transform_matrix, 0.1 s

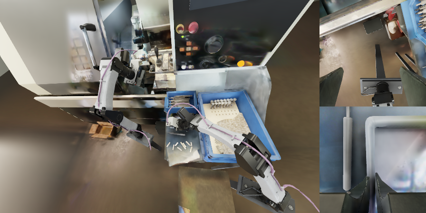R 170 117 33, -13 55 -83, 94 34 8, 7. L 270 445 312, 45 0 -89, 0 -100 0, 87. Camera -51 -5 805, 37 39 -84, 43 -88 -22
right matrix: -0.322 0.938 -0.130 0.170 0.765 0.339 0.548 0.117 0.558 0.077 -0.826 0.033; gripper: 0.007
left matrix: 0.893 0.000 0.450 0.270 -0.001 -1.000 0.003 0.445 0.450 -0.003 -0.893 0.312; gripper: 0.087

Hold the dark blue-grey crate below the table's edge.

right matrix: -0.319 0.938 -0.134 0.168 0.765 0.339 0.548 0.118 0.559 0.072 -0.826 0.039; gripper: 0.000
left matrix: 0.893 0.000 0.450 0.271 -0.002 -1.000 0.003 0.445 0.450 -0.003 -0.893 0.312
